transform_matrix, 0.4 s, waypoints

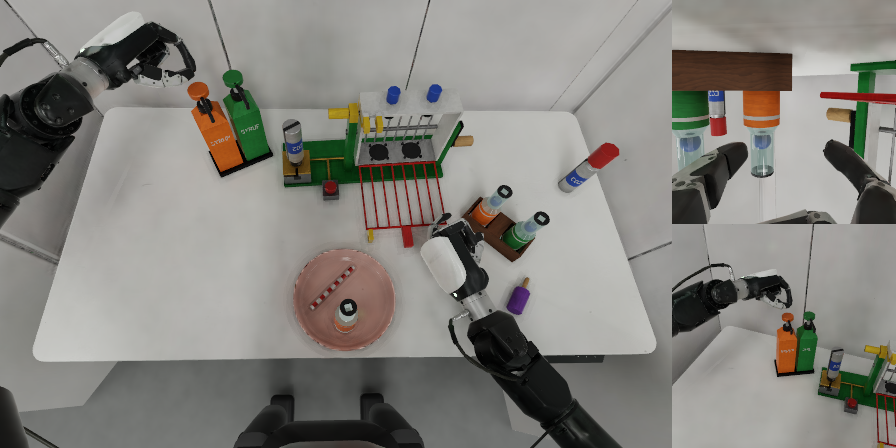R 421 -271 79, 79 -59 -17, 60 80 -1, 56, tips 3 110 186, 5 189 179, 0 118 110, -25 125 117, -49 124 113. L 637 227 255, 16 -63 -76, 94 -15 32, 0, tips 1 146 180, 3 157 179, 10 119 114, 34 124 118, 58 125 113. Camera 151 2 717, 40 -3 -92, -2 -100 3
right matrix: -0.142 0.602 0.786 0.421 0.100 0.798 -0.594 -0.271 -0.985 -0.006 -0.174 0.079; gripper: 0.056; thumb: 0.003 0.110 0.186; index: 0.005 0.189 0.179; middle: 0.000 0.118 0.110; ring: -0.025 0.125 0.117; little: -0.049 0.124 0.113
left matrix: 0.313 0.936 0.162 0.637 0.766 -0.148 -0.626 0.227 -0.562 0.320 -0.763 0.255; gripper: 0.000; thumb: 0.001 0.146 0.180; index: 0.003 0.157 0.179; middle: 0.010 0.119 0.114; ring: 0.034 0.124 0.118; little: 0.058 0.125 0.113

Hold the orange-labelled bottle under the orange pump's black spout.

right matrix: -0.103 0.743 0.661 0.442 0.117 0.669 -0.734 -0.313 -0.988 0.001 -0.156 0.065; gripper: 0.063; thumb: 0.003 0.111 0.186; index: 0.005 0.188 0.179
left thumb: 0.001 0.145 0.180; index: 0.003 0.156 0.179
